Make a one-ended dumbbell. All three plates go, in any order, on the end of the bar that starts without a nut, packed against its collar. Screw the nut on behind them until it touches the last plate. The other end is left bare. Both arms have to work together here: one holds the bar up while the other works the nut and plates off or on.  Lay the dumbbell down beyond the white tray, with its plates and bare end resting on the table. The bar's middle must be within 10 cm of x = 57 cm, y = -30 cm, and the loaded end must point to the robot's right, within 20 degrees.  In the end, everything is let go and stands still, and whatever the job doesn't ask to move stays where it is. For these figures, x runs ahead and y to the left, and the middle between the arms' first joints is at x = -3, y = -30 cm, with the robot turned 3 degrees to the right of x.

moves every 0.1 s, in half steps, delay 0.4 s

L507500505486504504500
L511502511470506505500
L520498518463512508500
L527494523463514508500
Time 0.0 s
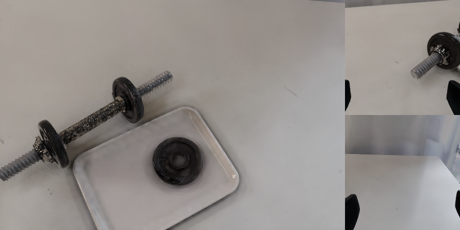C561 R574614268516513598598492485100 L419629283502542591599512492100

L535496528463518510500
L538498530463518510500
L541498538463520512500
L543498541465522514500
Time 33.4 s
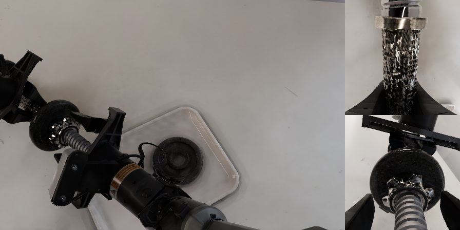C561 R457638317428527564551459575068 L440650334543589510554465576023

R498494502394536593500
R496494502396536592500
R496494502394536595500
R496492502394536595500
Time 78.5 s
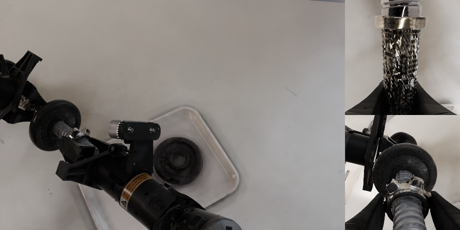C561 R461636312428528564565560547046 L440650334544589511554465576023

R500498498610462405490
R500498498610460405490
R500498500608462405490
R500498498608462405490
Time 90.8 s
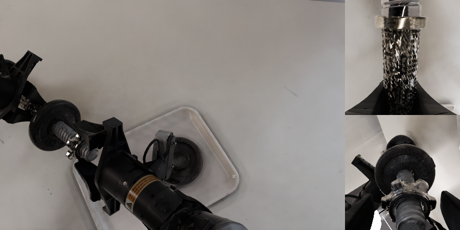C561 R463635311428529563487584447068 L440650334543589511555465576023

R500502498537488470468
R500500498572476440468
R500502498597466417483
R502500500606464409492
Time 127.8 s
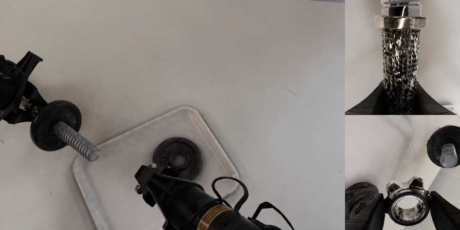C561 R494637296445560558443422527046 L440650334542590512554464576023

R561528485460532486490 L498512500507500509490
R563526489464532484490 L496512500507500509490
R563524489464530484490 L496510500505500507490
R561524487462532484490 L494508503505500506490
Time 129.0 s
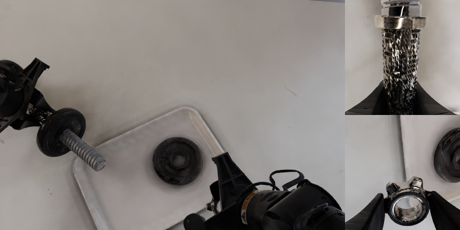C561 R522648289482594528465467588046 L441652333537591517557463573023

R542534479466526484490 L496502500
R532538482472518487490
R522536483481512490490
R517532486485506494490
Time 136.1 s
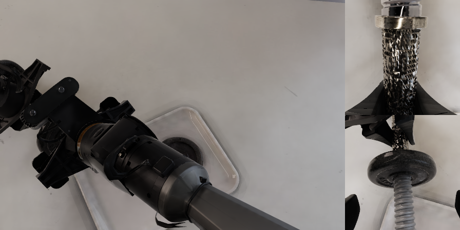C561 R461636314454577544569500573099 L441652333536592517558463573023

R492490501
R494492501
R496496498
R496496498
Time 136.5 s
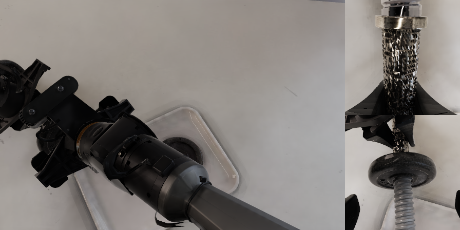C561 R460635315453577544569500573099 L441652333536592517558463573023

hold
hold
hold
hold
R489514509
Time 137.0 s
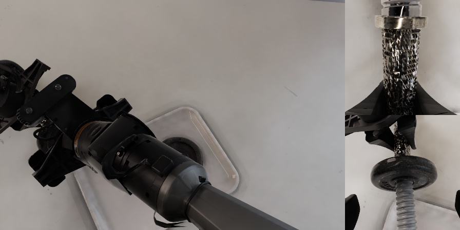C561 R459634315453576544568500573099 L441652333536592517558463573023

R478530519
R481528514
R483534514
R483532514
R485524512
R487524512
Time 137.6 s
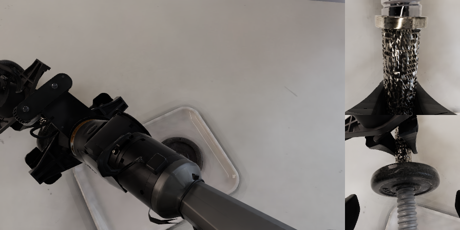C561 R457637317452576545568500573099 L441652333536592517558463573023

R489522511
R489520511
R495516507
R495514507
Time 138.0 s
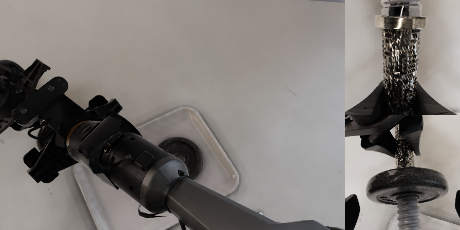C561 R454641318452576544568500573099 L441652333536592517558463573023

R493514509
R493516509
R493518509
R497514506
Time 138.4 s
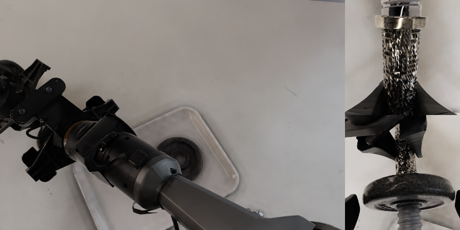C561 R453643320452576544568500573099 L441652333536592517558463573023

R498510504
R502506502
R502506502
R502506502
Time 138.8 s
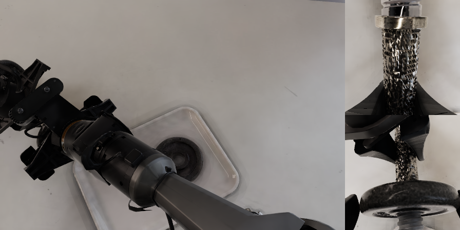C561 R451645321452576545568500573099 L441652333536592517558463573023

R502506502
R502504502
hold
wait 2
R502500502502500500471
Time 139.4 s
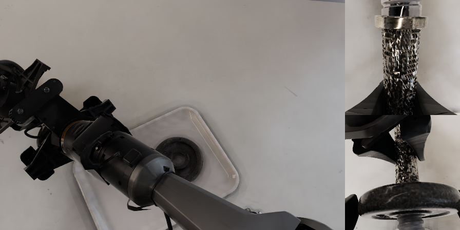C561 R451646321452576544568500573099 L441652333536592517558463573023

R502500500502500500471
R500500498502498500477
R500500498500498500477
R500500498500498500477
R502496498
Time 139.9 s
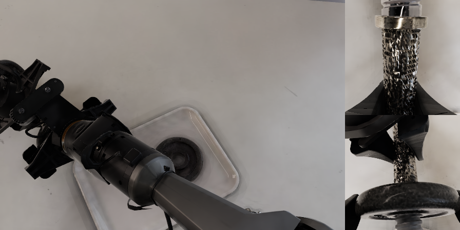C561 R452646321452576545569500573094 L441652333536592517558463573023

R502490498502500502490
R504486496
R506480495
R516480484
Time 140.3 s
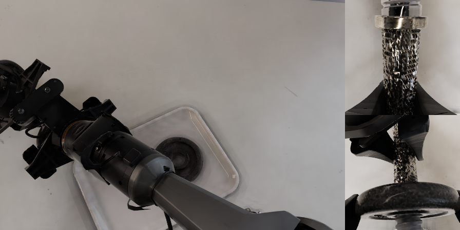C561 R452646321452576545568500573094 L441652333536592517558463573023

R527476475
R538474463
R542474459
R545474457
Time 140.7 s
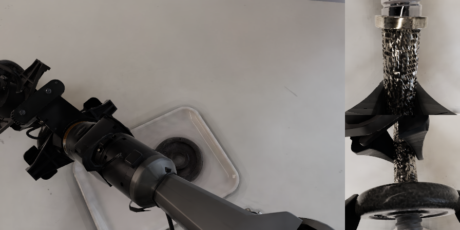C561 R453646320452575545568500573094 L441653333536592517558463573023

R545472455
R545472455
R543472455
R525472473505498506490
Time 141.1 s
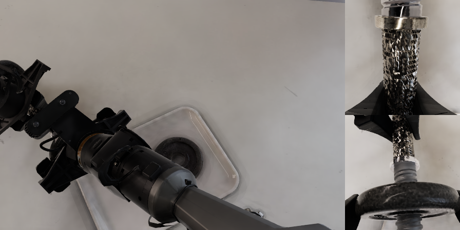C561 R460645314453576544568500573094 L441653333536592517558464573023

R521472475505498506490
R519470476505498506490 L500496502
R523470475
R512472485503500506490 L500498502
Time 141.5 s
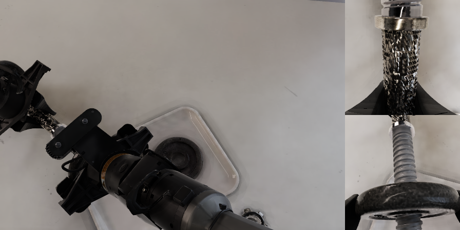C561 R468644306454577544569500573094 L441653332536592516558464573023

R507470489505500506490
R499456494507500509490
R496446496510500513490
R494446499510500513490
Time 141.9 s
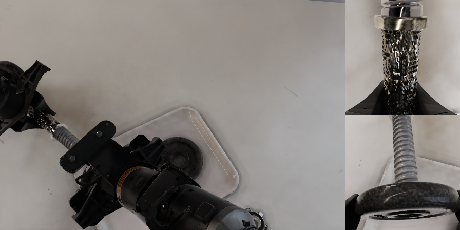C561 R474645301455579542568499573094 L441653332537592517556464574023

R494448501510500513490
R492448501512498513490
R492448501512498513490
R487448506512498513490
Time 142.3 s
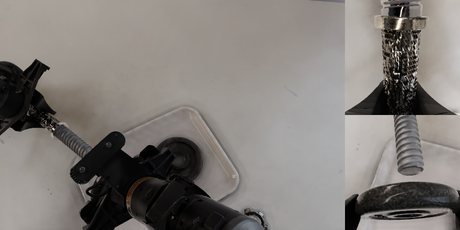C561 R477646298457580541569499573094 L441652333537591517556464574023

R483450510512498513490
R481450512512500515490
R481450512510500515490
R479450512510498513490
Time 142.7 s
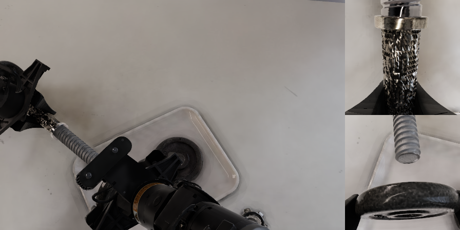C561 R479646296457580541568499573094 L441652333537591517557464574023

R479450512510498513490
R481456512509500511490
R485468512507500509490
R491482507505500506490
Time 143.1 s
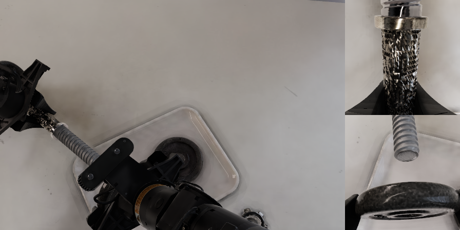C561 R479645296456579542568499573094 L441652333537591517557463573023

R496494502
hold
hold
hold
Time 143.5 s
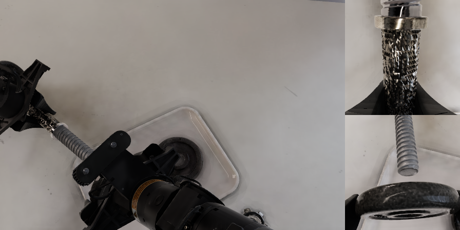C561 R477640298452575545568500573094 L441652333537591517557464573023

L489506495501512508490
L479512488502524516490
L472518483500534522490
L469520479501538526490
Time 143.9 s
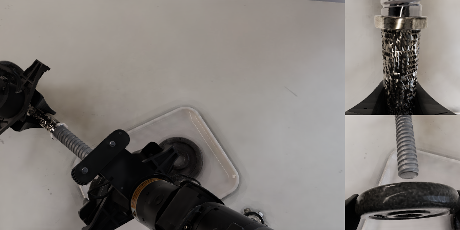C561 R477640298452575545568499573094 L441652333537592517557464573023

L469520477501540526490
L467520478501538526490
L469520475501540526490
L469522473501538526490
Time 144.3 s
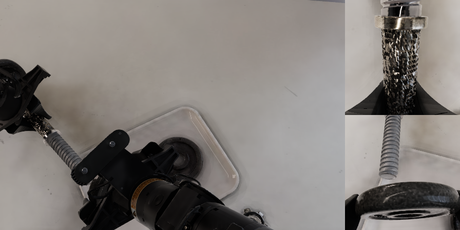C561 R477640298452575545568499573094 L437655331530595513571469563023

L471522475501536524490
L475520477499530522490
L477518478498526518490
L484516482497516512490
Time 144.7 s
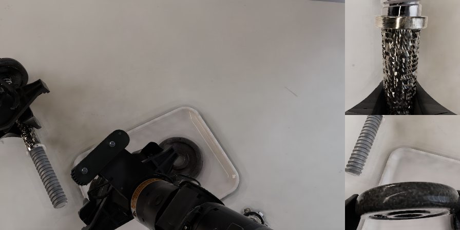C561 R477640298452575545568499573094 L431657328519598510587478545023

L486514479497514510490
L486516479497514512490
L483518478498516514490
L486518479497514512490
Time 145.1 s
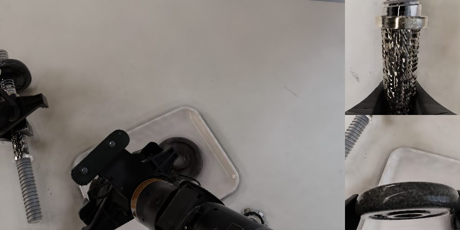C561 R477640298452575545568499573094 L428659327511599509594486530023

L488516479495512511490
L490516479495508509490
L494514481495506507520
L496514482494502505520
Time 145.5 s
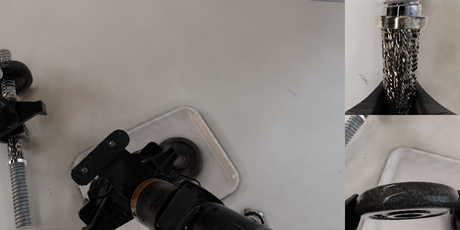C561 R477640298452575545568499573094 L426660326507599510597491522023

L496514482494502503515
L495544458480500502500
L493562442472500503500
L494558444474498503500
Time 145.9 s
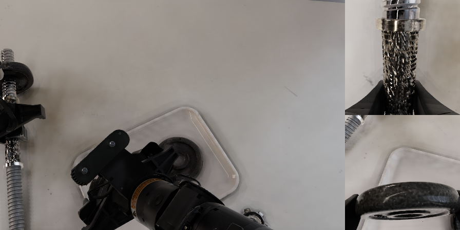C561 R477640298452575545568499573094 L426655329505598517598492518040

L495542456480498502500
L497522476488498501500
L499508490
hold
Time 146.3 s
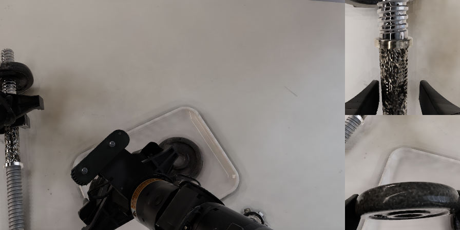C561 R477640298452575545568499573094 L425658327504599514598493517041

hold
hold
L498496516
L496492533504500500500
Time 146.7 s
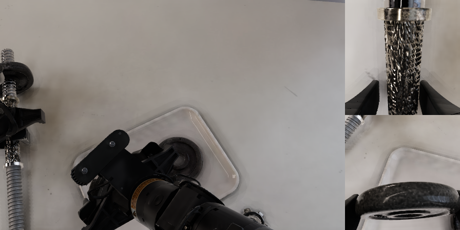C561 R477640298452575545568499573094 L425660324504600509598495518041

L493488549
L490484555508500501500
L490484553506500501500
L487486548506500501500
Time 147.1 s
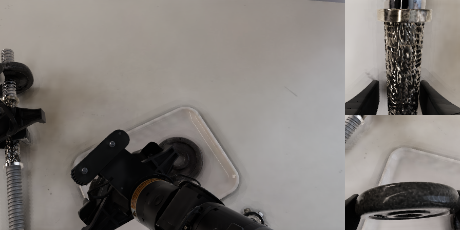C561 R477640298452575545568499573094 L425661326504600509598495518041

L490488537
L491490525
L494492517504500500460
L493494513504500500460
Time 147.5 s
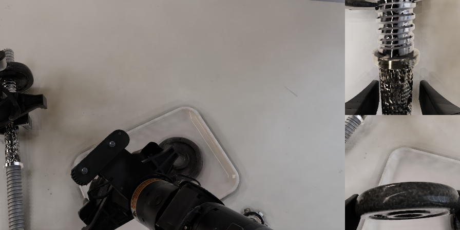C561 R477640298452575545568499573094 L424659333503599511598495518041

L495494511504500500475
L497494510504500500478
L497494510504500500478
L497494510504502500478
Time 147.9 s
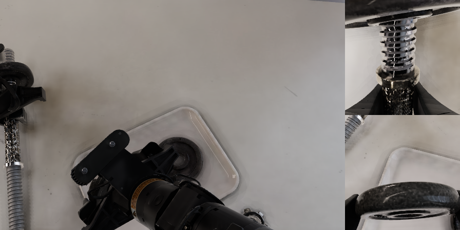C561 R477640298452575545568499573094 L424659335503599511598495519023

L497494510
L497494510
L497488510
L497482510504500502490
L499470510508500501490
L499456510510500501490
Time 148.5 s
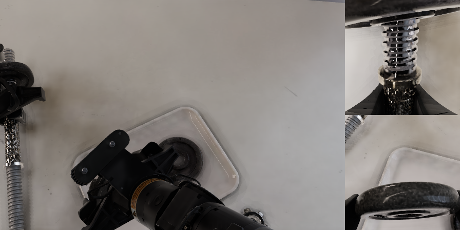C561 R477640298452575545568499573094 L424659335503599511598495519023

L499444512512500503490
L499432512514500502490
L500428514516498502490
L502424518518498500490
L505424524520498500490
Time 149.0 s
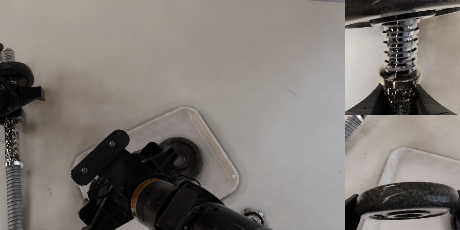C561 R477640298452575545568499573094 L423659335503599511598495518023

L505428530522498500490
L504428534522498500490
L504428534522498500490
L504428536522498500490
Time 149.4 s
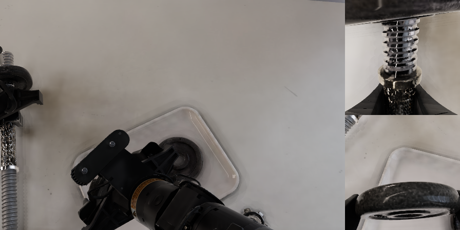C561 R477640298452575545568499573094 L423658332502600508598496517023

L504428536522498500490
L504434534522498500490
L504446532520498500490
L503466524514500498490
L502486514508500499490
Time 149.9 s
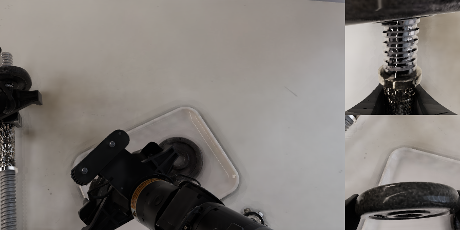C561 R477640298452575545568499573094 L423656332502600509598496518023

L501498508
hold
hold
hold
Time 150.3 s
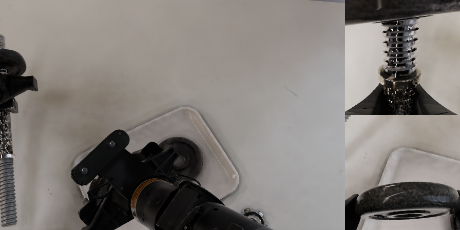C561 R477640298452575545568499573094 L423649336502599517598495518023

hold
hold
hold
hold
L509494495502516504490
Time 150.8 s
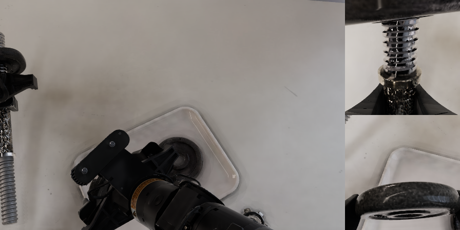C561 R477640298452575545568499573094 L423649336502598517598495518023

L517486492507530507490
R504486500498498498490 L525480489511544511490
R510472501498494498490 L529474487514548513490
R514462500498492496490 L529472489515550512490
R517454504496492496490 L527472491515550512490
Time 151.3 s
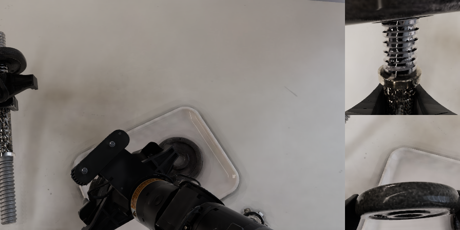C561 R477640298452575545568499573094 L423649336502598518599495513023

R519454506496492496490 L523472493515550512490
R521456504496492496490 L526472495517548512490
R520458502496492496490 L528472495517548512490
R520458502495492494490 L530470497517548510490
